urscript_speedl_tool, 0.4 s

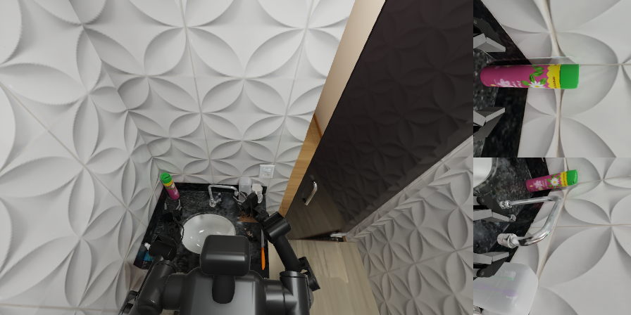R 3 999 548, -62 26 74, 76 0 65, 45. L -396 1051 534, -28 14 95, 96 -1 28, 78. Camera 1187, 0 76 65, 100 1 0

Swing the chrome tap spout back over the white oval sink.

speedl(in_tool([0.000, -0.012, 0.068, 0.03, -0.01, -0.01]), a=5) # right
rq_move(159) # right
speedl(in_tool([0.001, 0.000, 0.000, 0.00, 0.00, 0.00]), a=5) # left
rq_move(66) # left
